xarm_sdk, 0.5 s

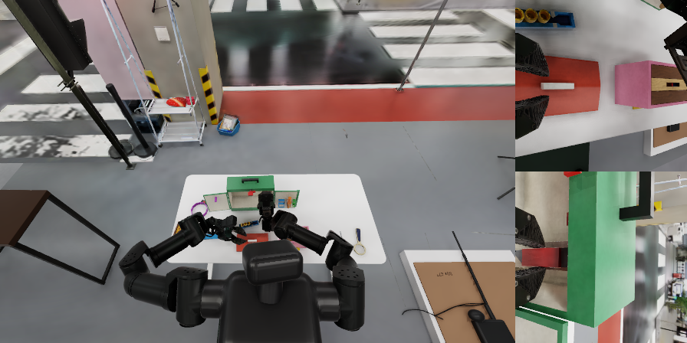R 599 10 139, 91 3 -42, 5 -100 2, 23. L 359 121 72, 3 -67 -74, -100 -5 0, 25. Camera -114 14 1263, 62 3 -79, 2 -100 -2
right.set_servo_cartesian([598.8, 9.9, 139.4, 177.5, -65.1, 5.0])
right.set_gripper_position(202)
left.set_servo_cartesian([358.9, 121.4, 71.6, 180.0, -42.0, -87.4])
left.set_gripper_position(224)

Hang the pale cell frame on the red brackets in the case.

right.set_servo_cartesian([553.9, 8.7, 143.0, 177.5, -65.1, 5.1])
right.set_gripper_position(0)
left.set_servo_cartesian([369.5, 100.0, 110.2, 178.1, -49.5, -94.2])
left.set_gripper_position(270)
